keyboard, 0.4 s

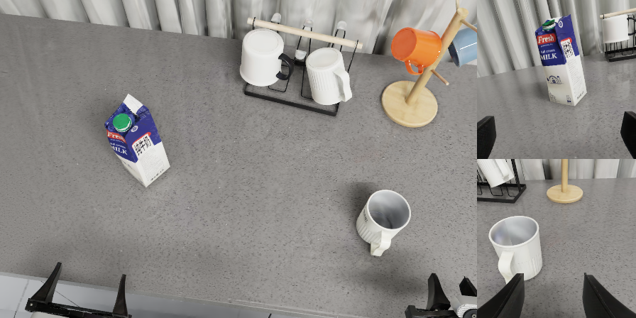R 348 713 171, 7 36 93, 99 4 -9, 46. L -232 746 191, 13 1 99, 98 17 -13, 100. Camera 866, 1 87 49, 100 -2 0

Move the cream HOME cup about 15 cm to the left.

R> a14 f12 w76 k27 q5 x1
